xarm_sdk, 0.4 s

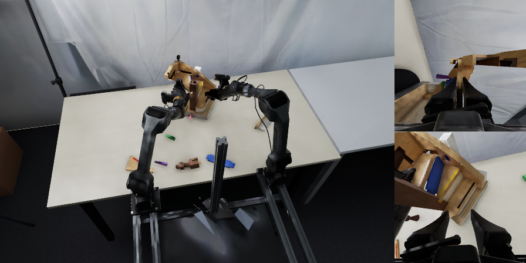R 446 -108 147, 58 36 -73, 16 -93 -33, 46. L 553 51 173, 98 -19 1, 0 2 100, 10. Camera -560 166 1146, 62 -12 -78, -18 -98 0
right.set_servo_cartesian([445.7, -107.6, 147.2, -155.8, -37.0, -5.4])
right.set_gripper_position(401)
left.set_servo_cartesian([553.2, 50.9, 173.5, 89.7, 1.0, 78.9])
left.set_gripper_position(86)

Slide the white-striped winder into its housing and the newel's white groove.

right.set_servo_cartesian([457.1, -113.2, 148.9, -154.0, -37.5, -7.4])
right.set_gripper_position(391)
left.set_servo_cartesian([553.3, 50.7, 173.5, 89.7, 1.0, 79.0])
left.set_gripper_position(0)
